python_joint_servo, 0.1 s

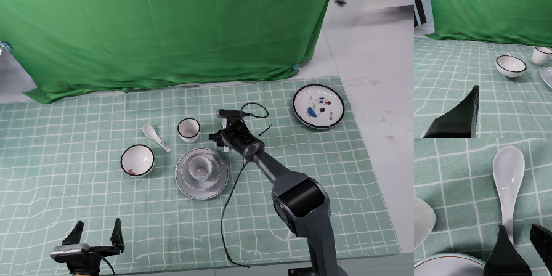R joints 26 126 -94 -18 40 44, 458 -94 33, 34 -1 -94, -12 -99 -4, 35. L joints -1 1 3 -6 16 1, 177 286 141, 96 -4 -28, -1 -100 9, 99. Camera 46 -15 936, 42 0 -91, -5 -100 -2
right.servo_j([0.459, 2.206, -1.639, -0.308, 0.694, 0.763])
right.gripper.move(0.035)
left.servo_j([-0.023, 0.016, 0.054, -0.105, 0.276, 0.024])
left.gripper.move(0.099)

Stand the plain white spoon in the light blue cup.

right.servo_j([0.459, 2.206, -1.639, -0.308, 0.692, 0.763])
right.gripper.move(0.036)
